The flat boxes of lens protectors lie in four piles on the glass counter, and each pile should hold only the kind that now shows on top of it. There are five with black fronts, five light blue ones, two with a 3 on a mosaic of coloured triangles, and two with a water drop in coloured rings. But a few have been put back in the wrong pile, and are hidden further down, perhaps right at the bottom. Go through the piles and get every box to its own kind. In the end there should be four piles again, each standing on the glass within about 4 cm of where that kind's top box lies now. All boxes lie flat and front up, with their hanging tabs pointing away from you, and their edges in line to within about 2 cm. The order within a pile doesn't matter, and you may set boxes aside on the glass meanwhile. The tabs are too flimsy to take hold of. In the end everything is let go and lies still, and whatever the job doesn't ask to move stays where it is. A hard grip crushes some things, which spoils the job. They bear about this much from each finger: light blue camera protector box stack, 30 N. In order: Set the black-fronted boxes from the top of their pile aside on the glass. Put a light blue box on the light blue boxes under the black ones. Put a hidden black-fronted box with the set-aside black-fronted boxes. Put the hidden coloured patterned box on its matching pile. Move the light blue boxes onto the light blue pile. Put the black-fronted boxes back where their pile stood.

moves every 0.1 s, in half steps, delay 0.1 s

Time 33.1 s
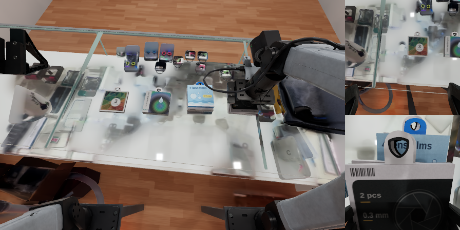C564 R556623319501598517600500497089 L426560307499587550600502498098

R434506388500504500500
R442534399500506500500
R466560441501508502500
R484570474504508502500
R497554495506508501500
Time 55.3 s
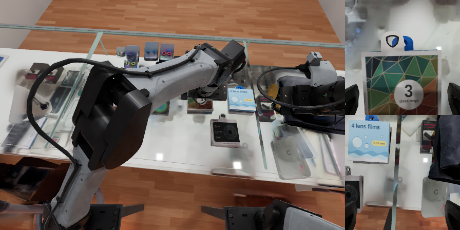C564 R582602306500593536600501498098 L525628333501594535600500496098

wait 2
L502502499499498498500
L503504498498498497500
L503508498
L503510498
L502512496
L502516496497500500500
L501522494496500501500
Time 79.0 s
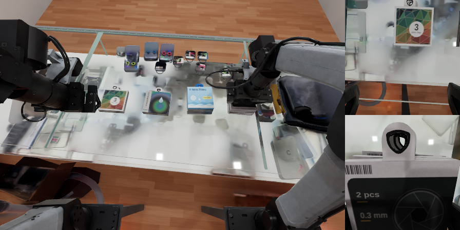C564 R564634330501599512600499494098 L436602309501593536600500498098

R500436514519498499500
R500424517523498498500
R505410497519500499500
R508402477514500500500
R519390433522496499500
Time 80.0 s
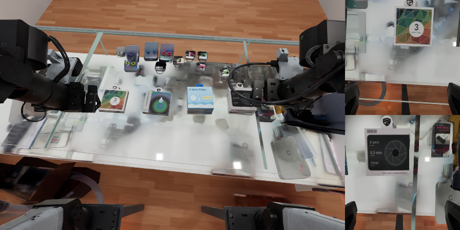C564 R571604310501594535600500495098 L436602309501593536600500498098

R503480469501494502500
R499488484
R495490489
R496490491
R496490491
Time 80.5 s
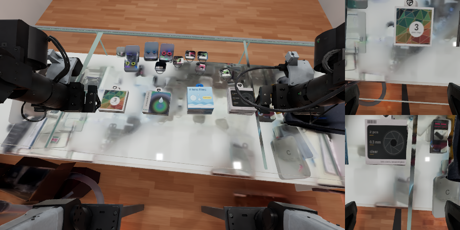C564 R571603308500594535600501497098 L436602309500593536600500498098

R496490491
R498492494
R499496496
hold
hold
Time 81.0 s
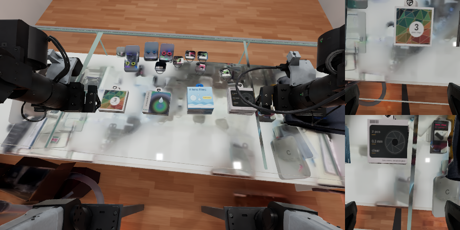C564 R571602307500593536600501498098 L436602309500593536600500498098

hold
hold
hold
hold
hold
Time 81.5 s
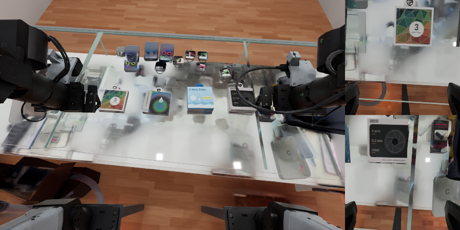C564 R571602307500593536600501498098 L436602309500593536600500498098

hold
hold
hold
hold
hold
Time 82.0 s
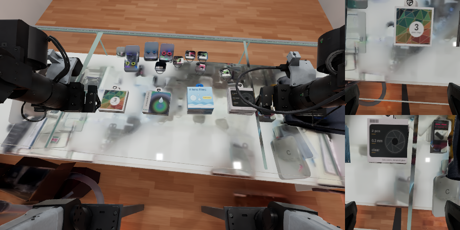C564 R571602307500593536600501498098 L436602309500593536600500498098

hold
hold
hold
hold
hold
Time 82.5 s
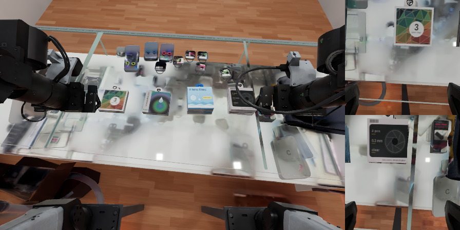C564 R571602307500593536600501498098 L436602309500593536600500498098

done
